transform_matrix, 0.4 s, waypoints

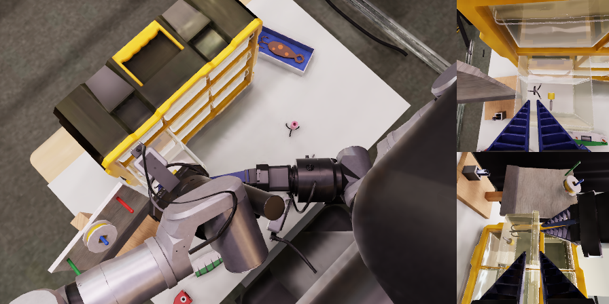R 269 29 195, 65 76 -8, 6 5 100, 22. L 334 105 218, 57 13 -81, 7 -99 -11, 12. Camera 178 82 1016, 14 -14 -98, -71 -71 0
right matrix: -0.760 0.058 0.648 0.269 0.650 0.054 0.758 0.029 0.008 0.997 -0.079 0.195; gripper: 0.022
left matrix: 0.815 0.070 0.575 0.334 -0.005 -0.992 0.129 0.105 0.579 -0.108 -0.808 0.218; gripper: 0.012

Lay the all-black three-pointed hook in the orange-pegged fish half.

right matrix: -0.755 0.056 0.654 0.272 0.656 0.052 0.753 0.027 0.008 0.997 -0.076 0.195
left matrix: 0.816 0.069 0.574 0.334 -0.007 -0.992 0.129 0.105 0.579 -0.109 -0.808 0.218; gripper: 0.011
